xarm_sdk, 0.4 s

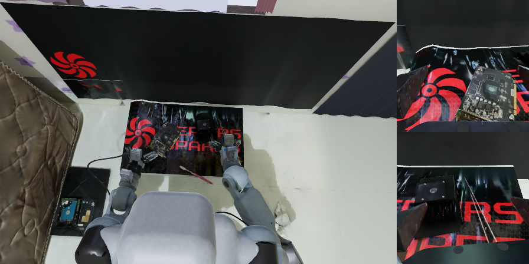R 478 -147 105, 82 12 -56, 13 -99 -2, 101. L 422 205 134, 95 -14 -27, -14 -99 2, 101. Camera 54 -39 1216, 36 1 -93, 5 -100 1
right.set_servo_cartesian([478.4, -146.9, 105.5, -177.8, -56.2, 5.8])
right.set_gripper_position(850)
left.set_servo_cartesian([422.2, 205.3, 134.3, 175.0, -74.0, -3.2])
left.set_gripper_position(850)

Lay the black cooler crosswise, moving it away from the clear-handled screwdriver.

right.set_servo_cartesian([521.4, -101.8, 82.5, -180.1, -43.8, 8.6])
